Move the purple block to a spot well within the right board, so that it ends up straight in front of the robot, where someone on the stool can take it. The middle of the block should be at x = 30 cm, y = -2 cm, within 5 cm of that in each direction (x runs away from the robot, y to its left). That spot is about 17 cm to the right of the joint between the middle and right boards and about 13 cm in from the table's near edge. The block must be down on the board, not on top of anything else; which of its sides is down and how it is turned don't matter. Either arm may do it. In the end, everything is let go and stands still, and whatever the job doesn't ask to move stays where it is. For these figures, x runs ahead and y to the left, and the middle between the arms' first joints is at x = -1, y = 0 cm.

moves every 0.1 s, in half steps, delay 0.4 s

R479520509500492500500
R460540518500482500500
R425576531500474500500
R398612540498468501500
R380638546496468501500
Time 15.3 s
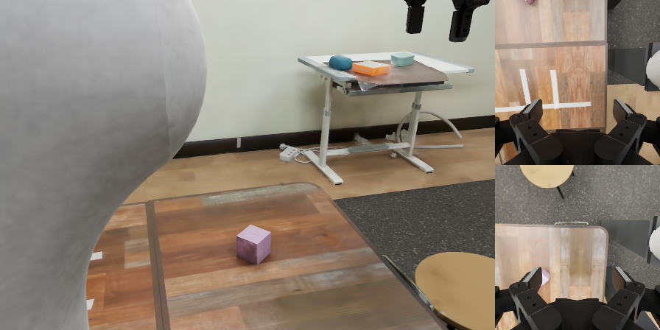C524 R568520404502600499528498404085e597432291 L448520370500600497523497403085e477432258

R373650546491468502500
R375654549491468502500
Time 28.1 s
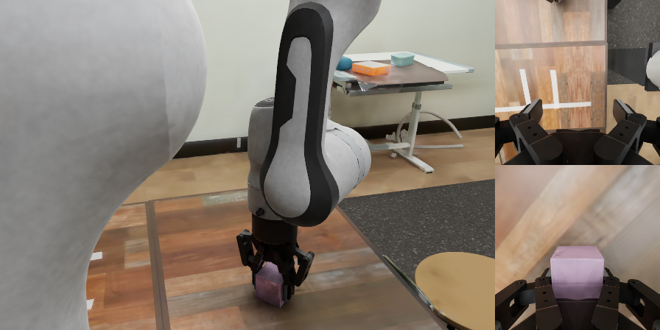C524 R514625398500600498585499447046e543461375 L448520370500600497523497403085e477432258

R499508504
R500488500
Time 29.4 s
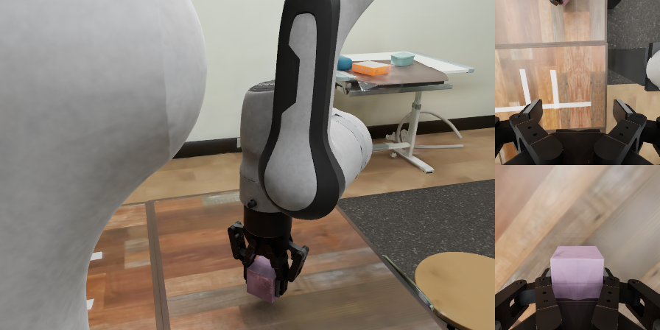C524 R510617391499600500585501447046e542454368 L448520370500600497523497403085e477432258

R511520497
R506514502
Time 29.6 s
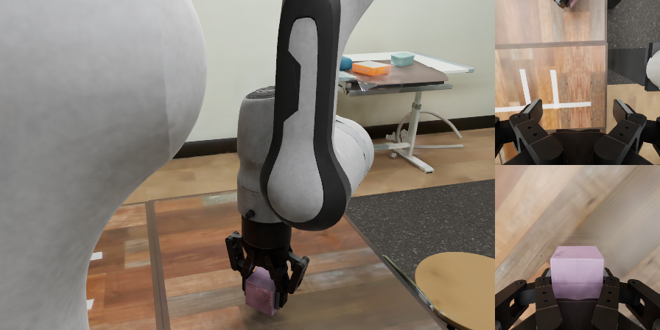C524 R510619385499600500585500447046e540455366 L448520370500600497523497403085e477432258

R501510502
R497508503
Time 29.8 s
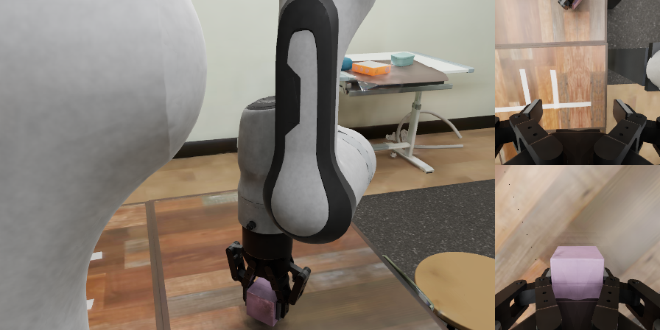C524 R511621383500600500585500448046e538457366 L448520370500600497523497403085e477432258

R498504501
hold
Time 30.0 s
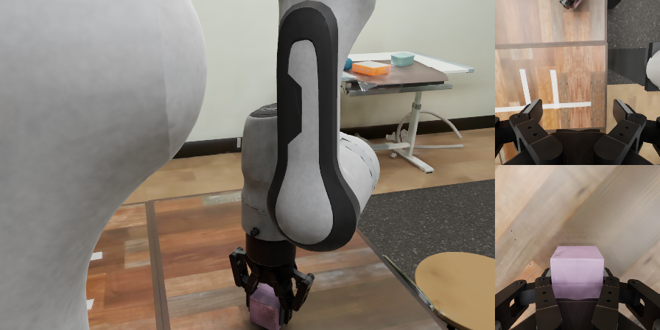C524 R512623382500600499585500447046e537459366 L448520370500600497523497403085e477432258

hold
hold
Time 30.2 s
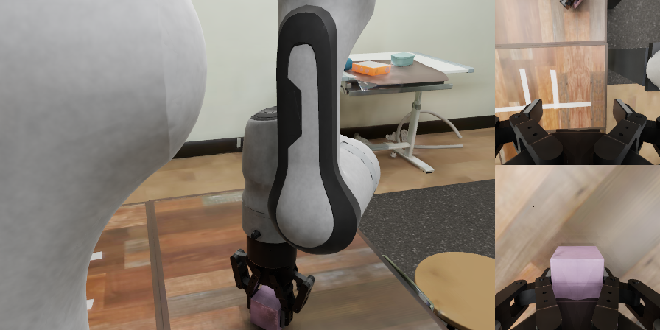C524 R512624382500600499585500447046e536460367 L448520370500600497523497403085e477432258

hold
hold
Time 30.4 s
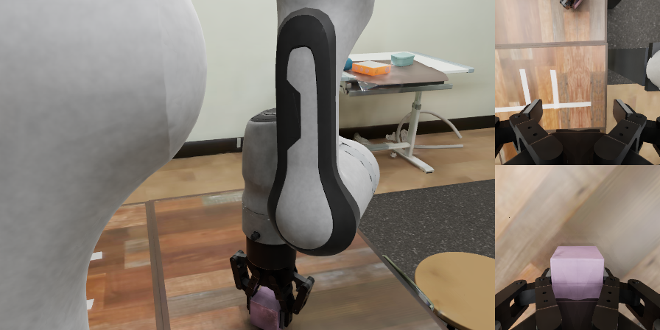C524 R512625382500600499585500447046e536460367 L448520370500600497523497403085e477432258

hold
hold
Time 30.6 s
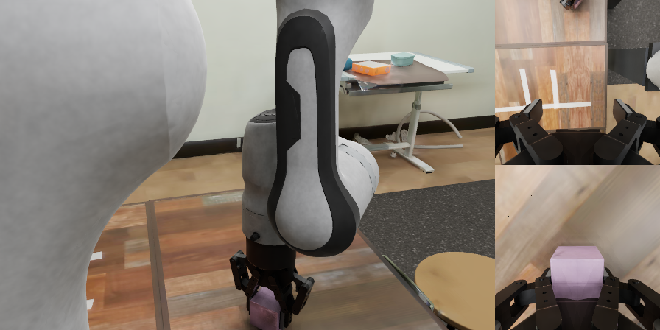C524 R512625382500600499585500447046e536460367 L448520370500600497523497403085e477432258

R503498503501498498539
R503498503501498498539
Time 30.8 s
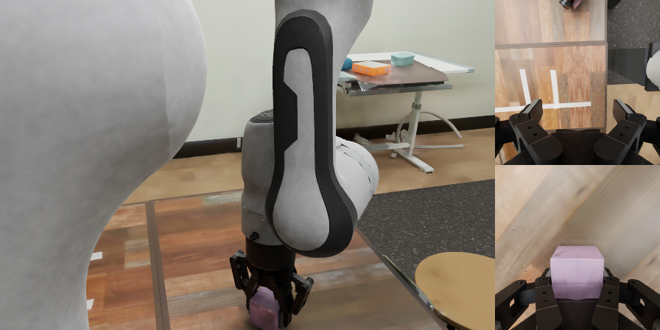C524 R512625383500600500584500446046e535460366 L448520370500600497523497403085e477432258

R504496501500500500539
R502496499498500499531
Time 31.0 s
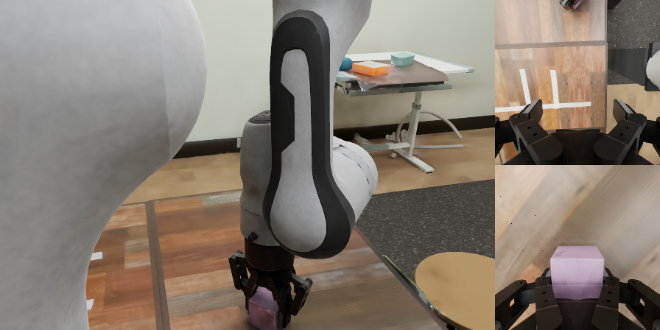C524 R511625382500600500584500445046e535460366 L448520370500600497523497403085e477432258

R501488498498500499518
R501480498
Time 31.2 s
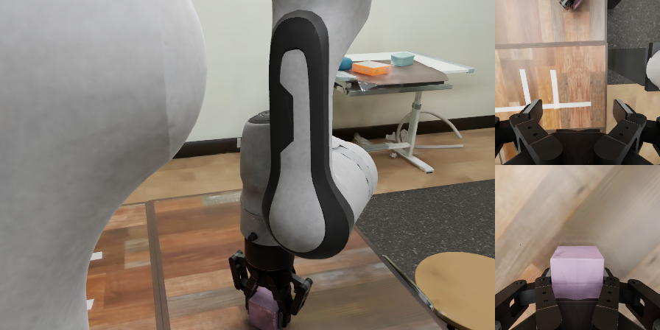C524 R511625383500600500584500445050e535460366 L448520370500600497523497403085e477432258

R501444498
R502408499
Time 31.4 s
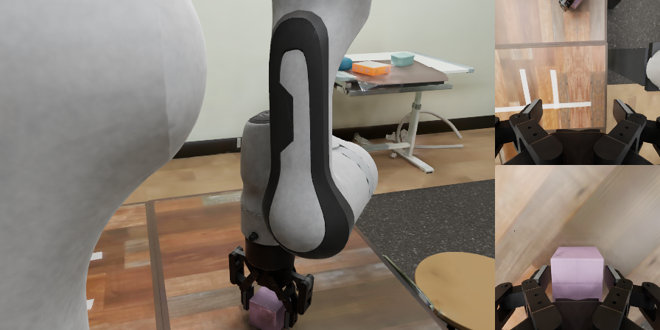C524 R512625383500600500584500446074e535460366 L448520370500600497523497403085e477432258

R505374495
R511348491
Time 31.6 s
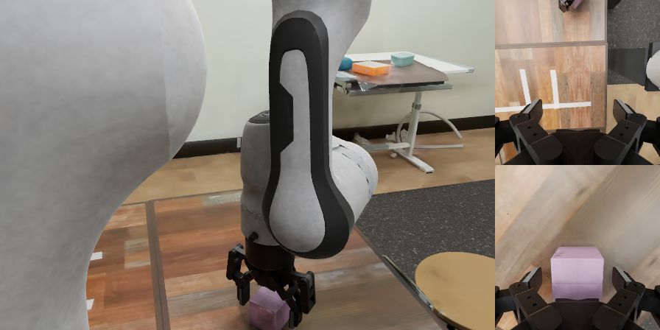C524 R512625383500600500584500446085e535460366 L448520370500600497523497403085e477432258

R516374486
R523412485
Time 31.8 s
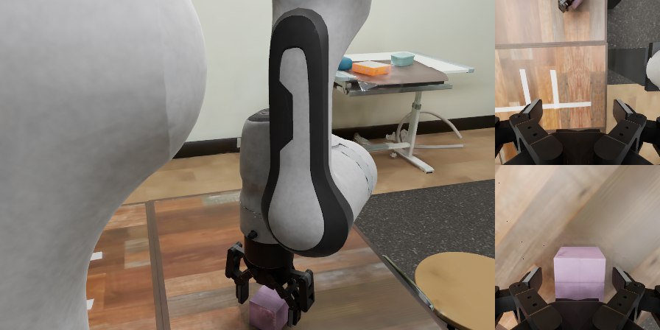C524 R511623384500600501584501446085e536459365 L448520370500600497523497403085e477432258

R525452484
R525482484
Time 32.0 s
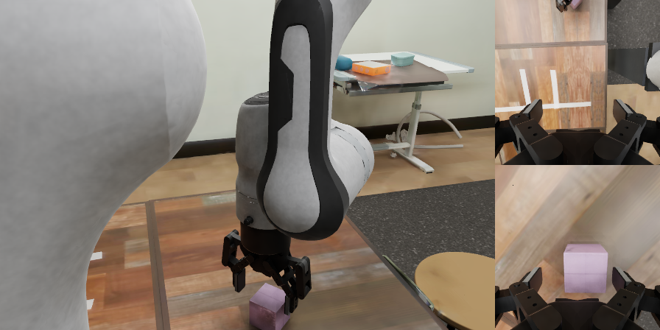C524 R509617384500600501584501446085e540453363 L448520370500600497523497403085e477432258

R521498485
R516500488
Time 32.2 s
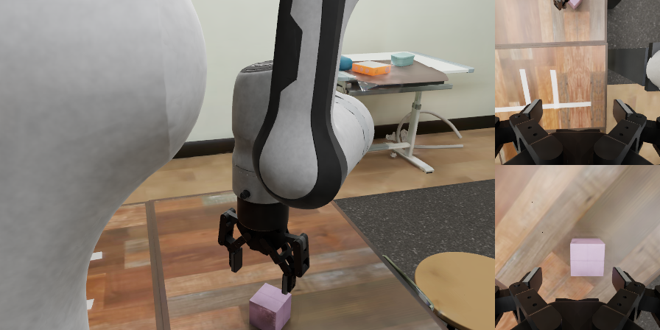C524 R509607385499600501584501446085e546446359 L448520370500600497523497403085e477432258

R512498493
R507496498
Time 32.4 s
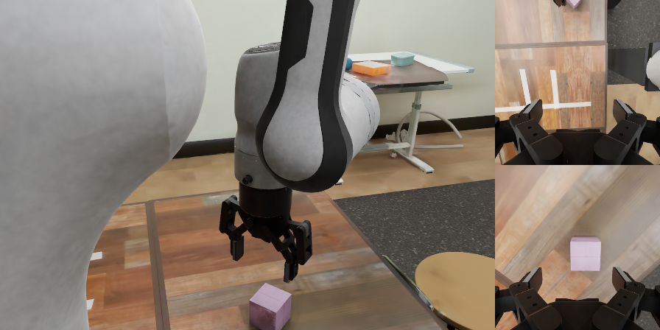C524 R509603384499600501584502446085e549442357 L448520370500600497523497403085e477432258

R504494501
R500494500
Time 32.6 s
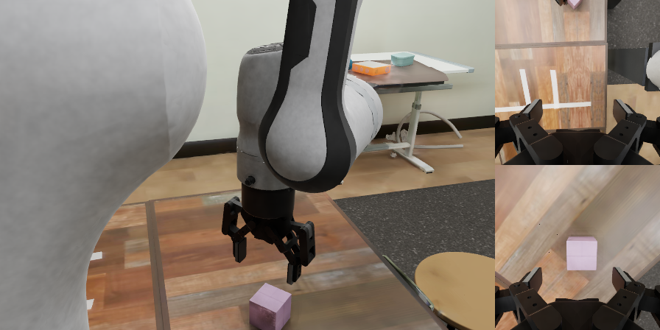C524 R511604383500600501584501446085e549442357 L448520370500600497523497403085e477432258

R498492499
R498494499
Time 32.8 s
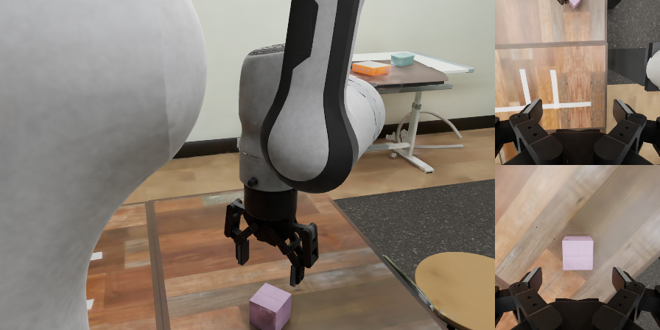C524 R512604383500600500584500445085e550442357 L448520370500600497523497403085e477432258

R500494500
hold
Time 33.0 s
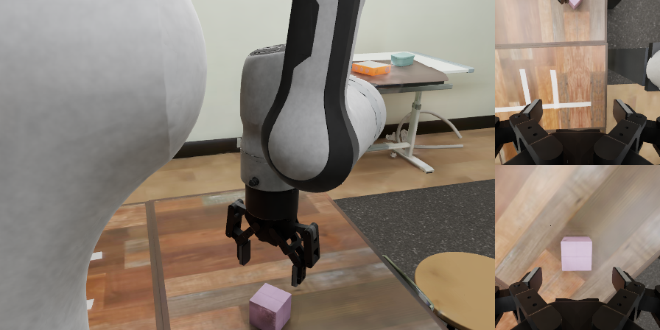C524 R512604383500600499584499445085e550442358 L448520370500600497523497403085e477432258

hold
hold
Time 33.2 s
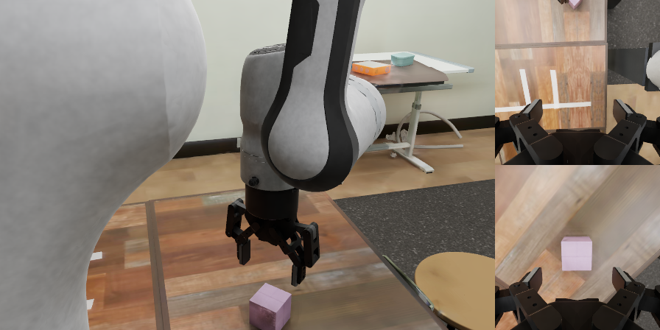C524 R512604383500600499584499445085e550442358 L448520370500600497523497403085e477432258

hold
hold
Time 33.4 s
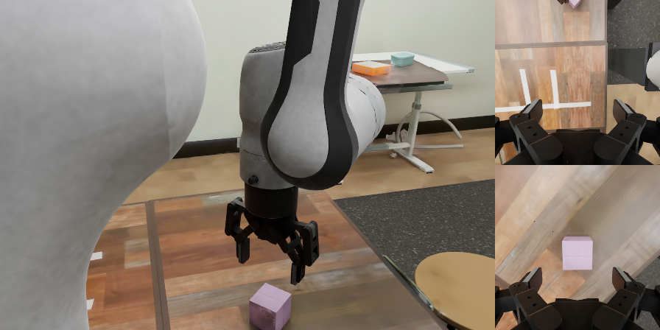C524 R512603383500600499584499445085e550442357 L448520370500600497523497403085e477432258

hold
hold
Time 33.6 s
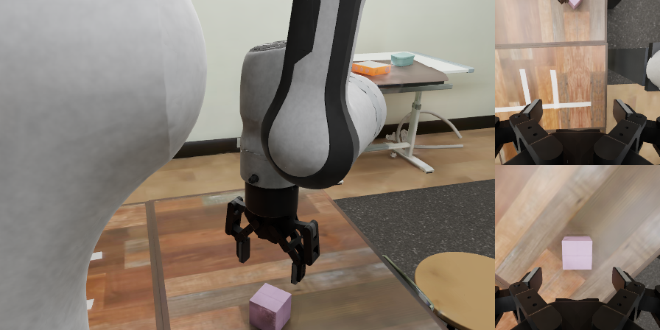C524 R512603383500600499584500445085e551441357 L448520370500600497523497403085e477432258

hold
hold
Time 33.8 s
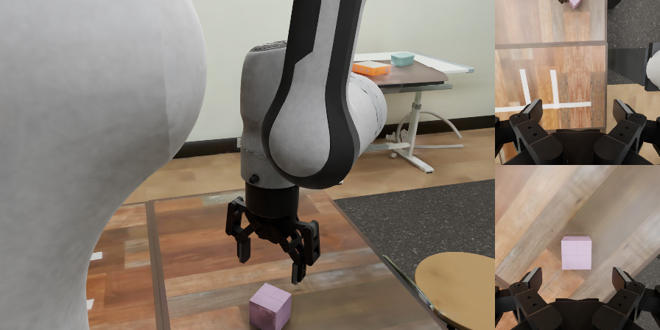C524 R512603383500600499584499445085e551441357 L448520370500600497523497403085e477432258

hold
hold
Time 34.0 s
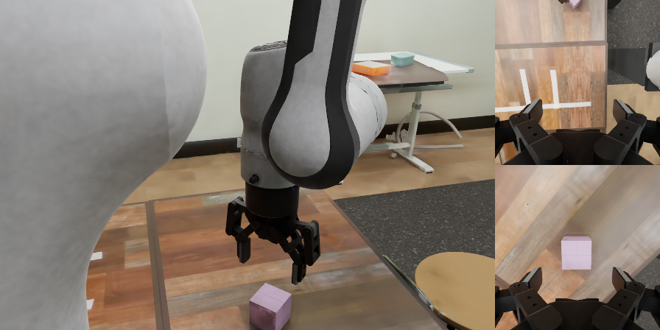C524 R512603383500600499584499445085e551441357 L448520370500600497523497403085e477432258

hold
hold
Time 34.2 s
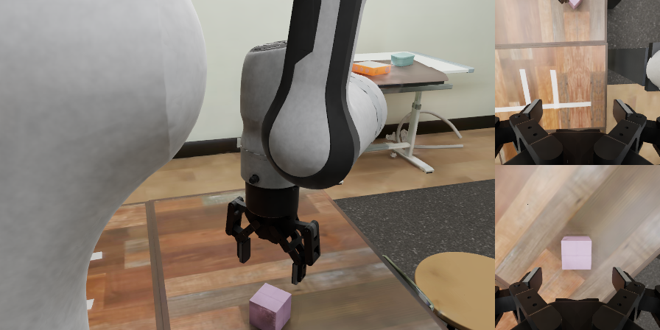C524 R512603383500600499584499445085e551441357 L448520370500600497523497403085e477432258

hold
hold
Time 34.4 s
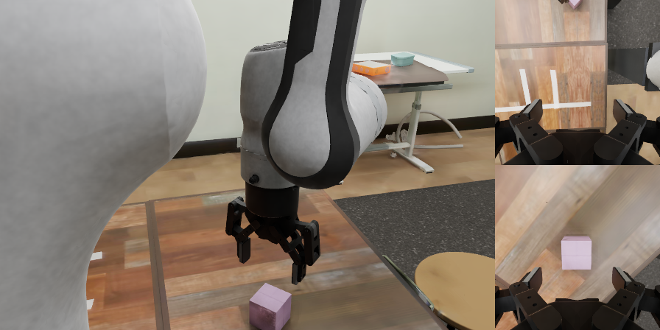C524 R512603383500600499584499446085e551441357 L448520370500600497523497403085e477432258

hold
hold
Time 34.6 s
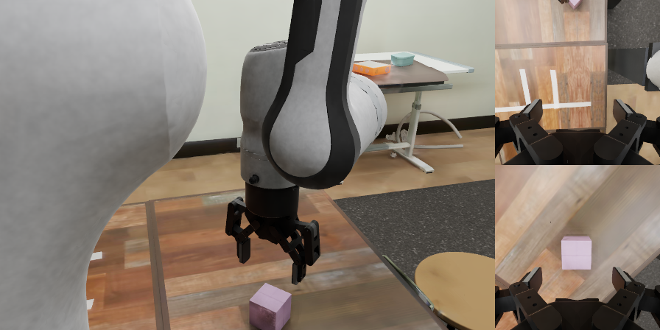C524 R512603383500600499584499446085e551441357 L448520370500600497523497403085e477432258

done
